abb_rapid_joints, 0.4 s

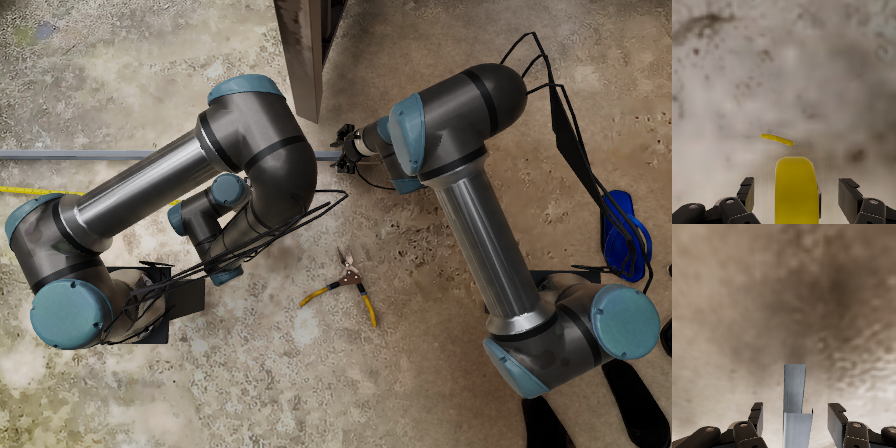R joints 116 -11 100 -193 -64 -61, 411 31 33, 0 49 -87, -100 -1 -1, 57. L joints 29 -8 134 -217 -90 -151, 257 263 29, 0 0 -100, -100 0 0, 71. Camera 82 4 1352, 10 2 -100, 1 -100 -1
T_ROB_R: MoveAbsJ [116.3,-11.0,99.8,-192.9,-63.7,-61.1], vmax, fine, tool0;
T_ROB_R: g_MoveTo 56.7;
T_ROB_L: MoveAbsJ [28.8,-8.1,134.5,-216.5,-90.1,-150.9], vmax, fine, tool0;
T_ROB_L: g_MoveTo 70.6;

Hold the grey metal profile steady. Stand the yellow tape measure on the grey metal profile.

T_ROB_R: MoveAbsJ [116.3,-11.1,99.9,-192.9,-63.7,-61.1], vmax, fine, tool0;
T_ROB_R: g_MoveTo 16.7;
T_ROB_L: g_MoveTo 30.2;
